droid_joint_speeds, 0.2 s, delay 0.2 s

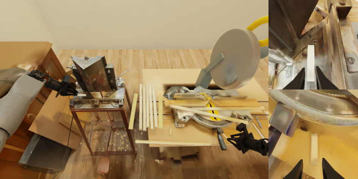R joints 5 -83 47 94 -62 -4 8, 385 -503 40, 49 28 -83, 49 -87 0, 29. L joints 32 49 -34 -57 14 -14 84, 606 412 159, 1 -74 -68, -100 -2 0, 17. Torso joints -193. Base. Head 0 56. Camera 163 63 823, 58 0 -81, 1 -100 1

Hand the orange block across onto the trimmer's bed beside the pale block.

[-0.03, 0.07, 0.00, -0.07, 0.05, -0.03, 0.01, 0.65, 0.00, 0.00, 0.00, 0.00, 0.00, 0.00, 0.00, 0.82, 0.000, 0.000, 0.000, 0.00, 0.00, 0.00]
